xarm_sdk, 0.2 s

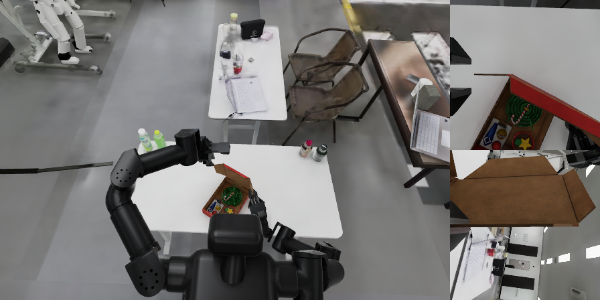R 454 -110 138, 94 31 13, 29 -95 15, 3. L 532 101 301, 16 -26 -95, -98 5 -18, 28. Camera -103 28 1376, 55 1 -84, 3 -100 1
right.set_servo_cartesian([453.8, -110.5, 138.2, 48.4, -78.8, 149.1])
right.set_gripper_position(25)
left.set_servo_cartesian([531.6, 100.9, 300.7, -169.5, -14.2, -95.5])
left.set_gripper_position(222)

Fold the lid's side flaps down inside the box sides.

right.set_servo_cartesian([454.0, -110.6, 138.1, 48.3, -78.8, 149.2])
right.set_gripper_position(0)
left.set_servo_cartesian([536.5, 95.4, 281.8, -169.9, -14.2, -95.9])
left.set_gripper_position(229)
